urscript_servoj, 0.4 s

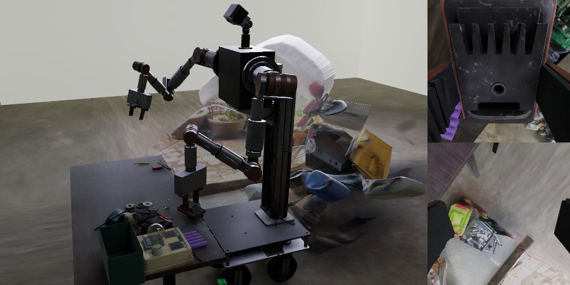R joints -71 48 100 -120 48 122 -13, 572 -443 229, 25 2 -97, 62 -77 15, 72. L joints -96 -85 95 -119 -8 123 39, 505 449 93, 2 1 -100, -86 -50 -2, 51. Torso joints 581. Base. Camera 903 1810 873, -32 -88 -34, -94 34 0
servoj([-1.2475, 0.8451, 1.7504, -2.0911, 0.8464, 2.1283, -0.2295]) # right
rq_move(0) # right
servoj([-1.6716, -1.4867, 1.6534, -2.0728, -0.1311, 2.1393, 0.6842]) # left
rq_move(75) # left
set_torso([0.581])
set_base([0.000, 0.000, 0.0000])

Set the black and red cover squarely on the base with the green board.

servoj([-1.6256, -1.4441, 1.9353, -2.1488, -0.1889, 2.1217, 0.9401]) # left
rq_move(92) # left
set_base([0.000, 0.000, 0.0002])
